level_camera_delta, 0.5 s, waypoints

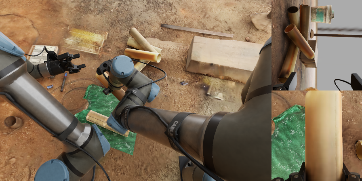R -131 698 337, -26 94 21, 70 3 72, 53. L -303 653 485, 95 0 32, 0 -100 0, 87. Camera 825, -1 91 42, 100 2 0

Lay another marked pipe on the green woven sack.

R487563404489455500460 L500500500500500500500
